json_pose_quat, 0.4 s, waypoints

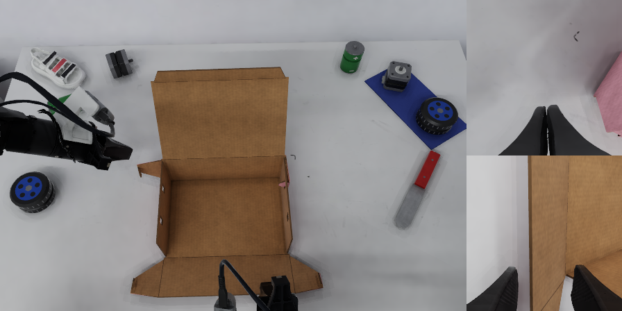R 123 -39 62, 67 16 -72, 73 2 69, 31. L 379 217 58, 23 -67 -70, -70 -62 36, 0. Camera 5 1 706, 49 2 -87, 1 -100 -2
{"right": {"position": [0.123, -0.039, 0.062], "rotation": [0.208, 0.629, 0.681, 0.311], "gripper": 0.031}, "left": {"position": [0.379, 0.217, 0.058], "rotation": [0.297, 0.866, -0.320, 0.244], "gripper": 0.000}}

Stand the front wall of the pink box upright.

{"right": {"position": [0.153, -0.033, 0.026], "rotation": [0.211, 0.628, 0.682, 0.309]}, "left": {"position": [0.380, 0.217, 0.059], "rotation": [0.296, 0.866, -0.321, 0.243]}}
